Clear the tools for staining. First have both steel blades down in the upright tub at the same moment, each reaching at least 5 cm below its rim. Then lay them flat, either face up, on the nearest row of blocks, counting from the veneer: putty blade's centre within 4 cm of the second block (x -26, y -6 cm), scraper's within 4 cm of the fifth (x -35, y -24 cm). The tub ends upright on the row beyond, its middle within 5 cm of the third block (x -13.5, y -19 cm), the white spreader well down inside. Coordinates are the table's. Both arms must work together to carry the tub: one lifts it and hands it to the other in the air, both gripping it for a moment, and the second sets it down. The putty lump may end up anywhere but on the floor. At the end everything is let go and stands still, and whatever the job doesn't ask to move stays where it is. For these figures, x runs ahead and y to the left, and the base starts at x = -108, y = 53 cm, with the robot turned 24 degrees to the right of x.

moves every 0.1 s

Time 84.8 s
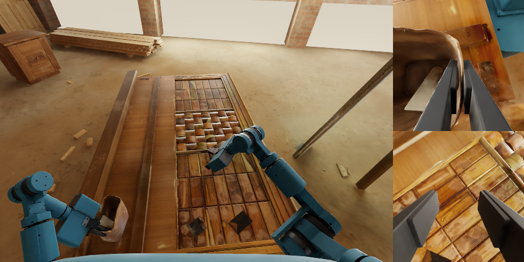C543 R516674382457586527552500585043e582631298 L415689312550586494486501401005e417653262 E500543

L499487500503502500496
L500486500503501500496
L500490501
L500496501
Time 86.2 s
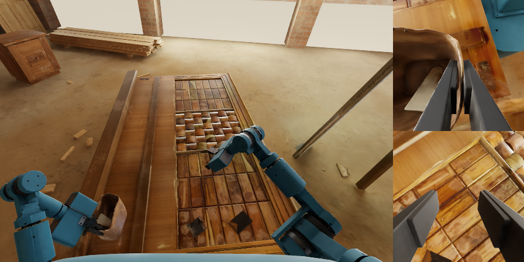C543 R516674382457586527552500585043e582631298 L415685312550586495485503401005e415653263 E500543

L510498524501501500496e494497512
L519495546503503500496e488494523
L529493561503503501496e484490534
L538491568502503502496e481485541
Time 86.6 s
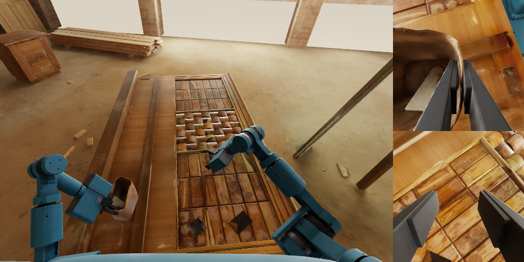C543 R516674382457586527552500585043e582631298 L426683333549587497482506402005e410650273 E500543

L543491568501503503496e478480546
L544494562499501504496e477476548
L539499553498498506496e478473546
L530504544497496508496e480471542
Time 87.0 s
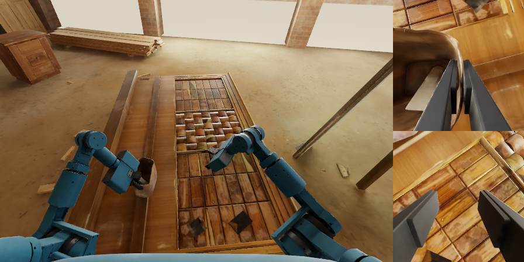C543 R516674382457586527552500585043e582631298 L444682357544590495484503401005e401641292 E500543

L521508536497495508496e483471538
L511509528498495508496e485474531
L503509520498495507496e489479522
L499505512499496504496e494487513
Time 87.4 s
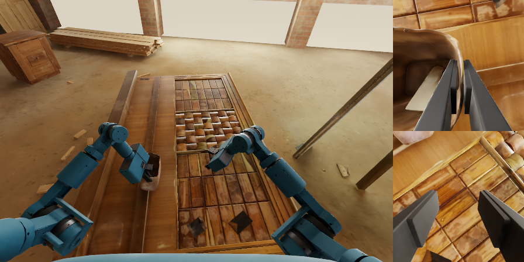C543 R516674382457586527552500585043e582631298 L448686368535594495491498400005e396631303 E500543

L499502505e497495505
hold
hold
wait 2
L539506492500506497496e517500502
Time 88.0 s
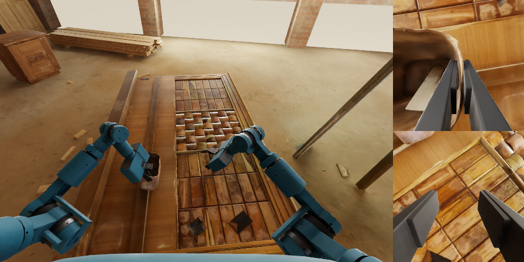C543 R515674382457586527552500585043e582631298 L450687368534594495491498400005e398630304 E500543

L624515469500517490496e555499503
L600510473500514491496e545499501
L613503459501516490496e553496498
L615501456502515490496e555494497
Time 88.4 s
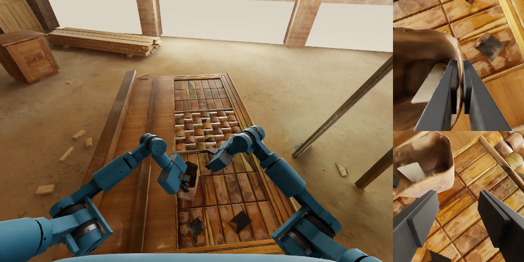C543 R516672383457586526552500585043e582630300 L490689359544589489473501404005e414628306 E500543

L567497470501510494496e533496498
L512499495
hold
hold
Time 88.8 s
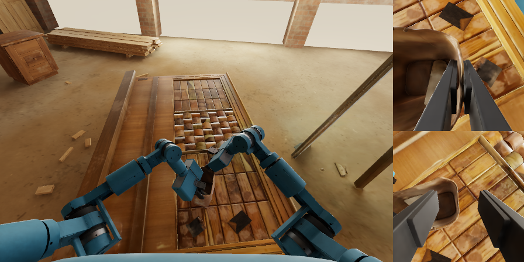C543 R516672383457586526552500585043e582630300 L507689351547587485465503406005e422627305 E500543

hold
hold
L502495501
L504489501500499501496
L505486501
